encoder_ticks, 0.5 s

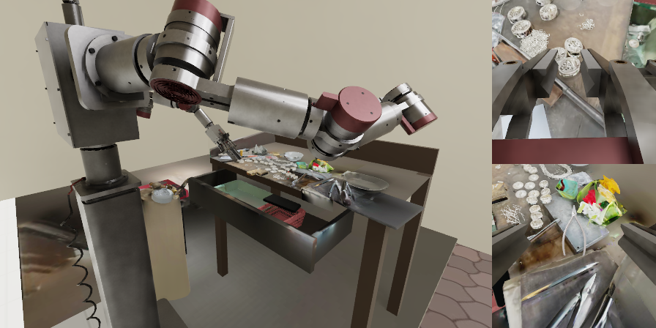R joints 150 -35 -107 -38 93 90 -71, 586 -415 265, 37 66 -65, 87 -49 0, 82. L joints 19 69 -5 -65 -90 32 22, 539 41 172, 24 -68 -69, -95 -30 -5, 23. Camera -225 -849 517, 65 70 -31, 73 -68 -1
3759,1648,836,1611,3103,3069,1236,82,2264,2833,1989,1305,1023,2416,2294,23

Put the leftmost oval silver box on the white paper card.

3759,1648,836,1611,3103,3069,1236,83,2240,2798,1978,1253,1035,2446,2255,16
